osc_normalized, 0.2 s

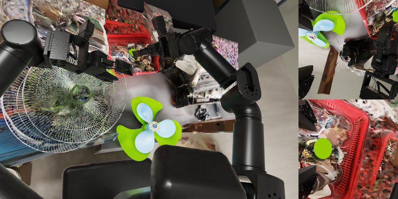R 657 -88 174, 40 34 -85, 49 -86 -11, 68. L 439 36 313, -7 -85 -53, -10 -52 85, 68. Camera 146 196 923, 29 -36 -88, -11 -93 35

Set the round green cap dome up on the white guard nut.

[0.002, 0.000, -0.001, 0.000, 0.000, 0.000, -0.65, 0.000, 0.000, 0.000, 0.000, 0.000, 0.000, -0.66]
